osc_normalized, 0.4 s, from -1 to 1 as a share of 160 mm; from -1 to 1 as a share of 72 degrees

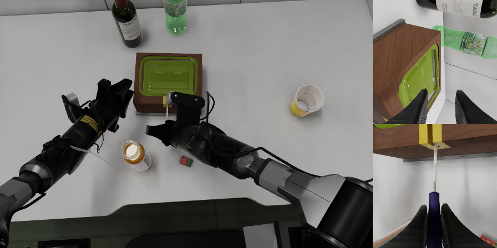R 291 43 95, 35 37 -86, -7 -91 -41, 12. L 380 135 153, 78 -47 -42, 45 -5 89, 25. Camera 97 7 862, 26 -1 -97, -4 -100 0

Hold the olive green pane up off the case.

[0.088, -0.005, 0.002, -0.007, -0.066, 0.008, 1.00, 0.000, 0.000, 0.000, 0.000, 0.000, 0.000, 0.52]
